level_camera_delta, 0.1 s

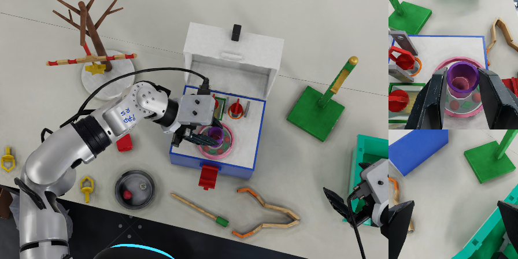R 276 806 167, -43 63 65, 84 2 54, 81. L 40 809 255, 79 59 -17, -20 -1 -98, 29. Camera 946, 0 95 31, 100 0 0

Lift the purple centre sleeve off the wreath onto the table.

R500500500500500500501 L501493501499500498471
